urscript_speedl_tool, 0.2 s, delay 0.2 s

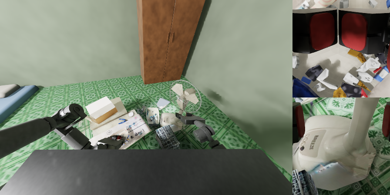R 420 842 559, 2 68 73, 100 -2 -1, 106. L -294 976 347, 15 82 55, 96 0 -27, 2. Base. Camera 995, -1 70 71, 100 1 0

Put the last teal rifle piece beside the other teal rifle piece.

speedl(in_tool([0.000, 0.000, 0.000, 0.00, 0.00, 0.00]), a=5) # right
rq_move(0) # right
speedl(in_tool([-0.015, -0.046, -0.010, -0.15, 0.00, 0.21]), a=5) # left
rq_move(255) # left
set_base([0.000, 0.000, 0.00])
